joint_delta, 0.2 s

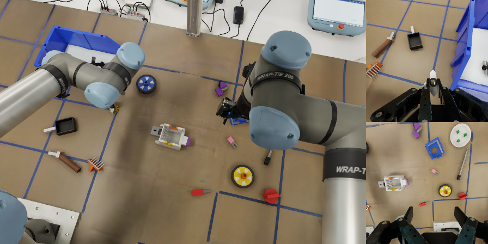R joints 89 -87 88 -84 -89 3, 483 -238 325, -14 1 -99, -7 -100 0, 87. L joints -102 -115 -92 -76 117 -119, 556 244 140, -12 48 -87, 97 24 0, 18. Camera 256 -122 972, 30 7 -95, 22 -98 0

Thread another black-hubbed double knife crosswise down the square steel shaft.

L499497495507501499483
